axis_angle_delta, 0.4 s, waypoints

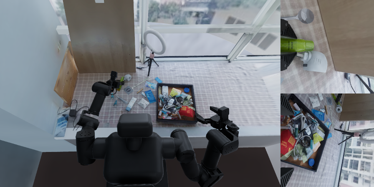R 268 -448 273, 75 31 -58, 38 -93 0, 108. L 675 139 21, 63 -23 -74, -34 -94 0, 29. Camera -135 -24 1211, 50 -1 -87, -2 -100 0

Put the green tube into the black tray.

left position: -0.2 0.2 3.3; rotation: 0.30 0.80 0.52 0.7; gripper: 0.0
